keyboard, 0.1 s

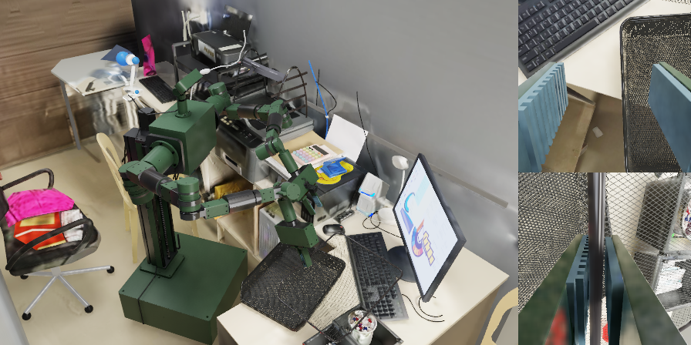R 166 1156 1134, 34 88 -32, 60 -47 -65, 8. L 214 1087 1353, 50 82 -28, -58 8 -81, 46. Camera 1341, 0 56 83, 100 0 0

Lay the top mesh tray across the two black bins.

R> d12 f2 s26 e2 x8 L> x1
